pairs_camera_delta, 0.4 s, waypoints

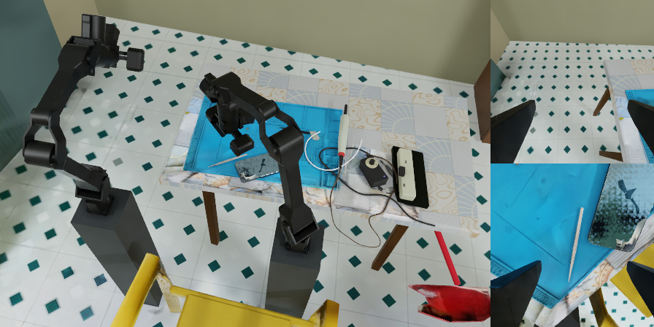R -46 -60 1321, 2 59 81, 53 68 -51, 86. L -363 -317 1273, 16 -25 95, 98 18 -12, 86. Camera 1148, 0 -57 -82

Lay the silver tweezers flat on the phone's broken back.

R: position x=-16 y=+31 z=+39 rotation rx=+0.4 ry=+5.9 rz=+8.2
